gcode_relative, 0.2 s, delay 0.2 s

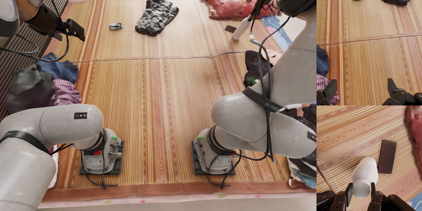R 747 -600 238, 30 -14 -94, 87 -36 33, 36. L 345 335 380, 45 -1 -89, -4 -100 0, 89. Camera -96 -6 712, 41 0 -91, 0 -100 0

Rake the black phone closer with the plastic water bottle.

T1 G91 G1 X-10.3 Y1.9 Z-1.9 A1.3 B3.1 C-0.2 S0.0
